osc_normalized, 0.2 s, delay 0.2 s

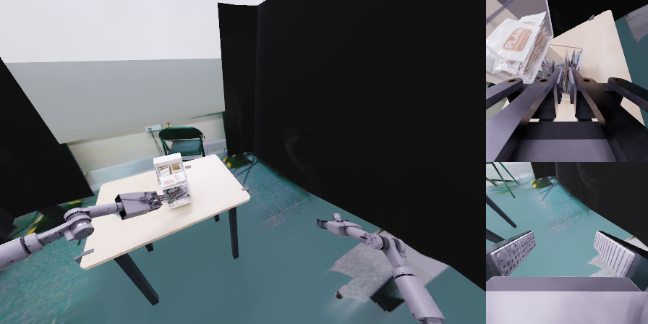R 609 -434 -32, 75 0 -66, 1 -100 1, 81. L 631 379 124, 73 -46 -51, -69 -55 -48, 8. Base. Camera 49 -3 705, 84 0 -54, 0 -100 -1

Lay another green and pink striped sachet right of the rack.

[0.000, 0.000, 0.000, 0.000, 0.000, 0.000, -1.00, -0.006, 0.009, -0.027, -0.019, -0.041, -0.062, 0.73, 0.000, 0.000, 0.000]
